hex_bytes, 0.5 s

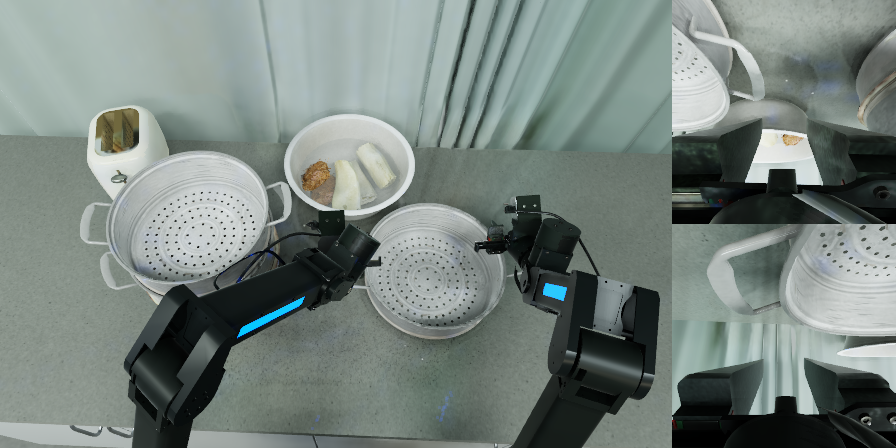R 343 804 507, -7 50 86, -100 0 -9, 41. L -13 800 427, -4 78 63, -100 -1 -5, 40. Camera 949, -1 84 54, 100 1 0

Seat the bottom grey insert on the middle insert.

8E06D978282380C82385D8517638BA7D58097E3851
